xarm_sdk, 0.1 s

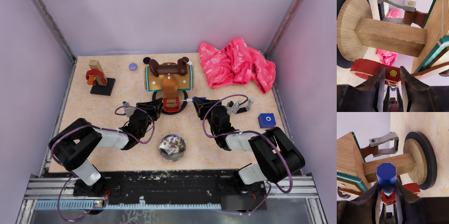R 356 -134 130, 94 22 -25, -26 -2 -97, 22. L 352 38 127, 94 -24 -24, 25 3 97, 22. Camera -161 -26 951, 49 2 -87, 0 -100 -3
right.set_servo_cartesian([355.6, -133.6, 129.9, -104.8, 2.1, -77.3])
right.set_gripper_position(205)
left.set_servo_cartesian([352.2, 37.8, 126.8, 104.0, 5.0, 77.0])
left.set_gripper_position(203)

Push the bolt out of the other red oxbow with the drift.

right.set_servo_cartesian([355.5, -135.8, 133.8, -105.0, 0.9, -77.3])
right.set_gripper_position(66)
left.set_gripper_position(200)
